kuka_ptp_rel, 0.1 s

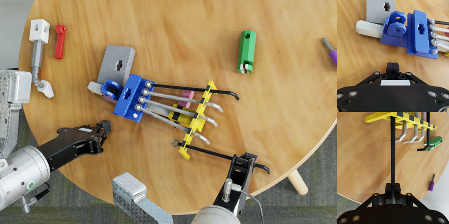R joints 72 23 -118 -98 81 54 -61, 442 -103 30, 69 -12 -71, 68 -22 70, 4. L joints -31 43 62 -87 -80 18 20, 494 135 16, 59 -35 -72, -21 -94 29, 0. Camera 309 -208 715, 28 31 -91, 10 -95 -29

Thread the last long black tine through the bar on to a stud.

R: PTP_REL {A1 -0.02, A2 -0.51, A3 0.06, A4 0.41, A5 0.34, A6 0.06, A7 -0.06}
R: GRIP(0.0)
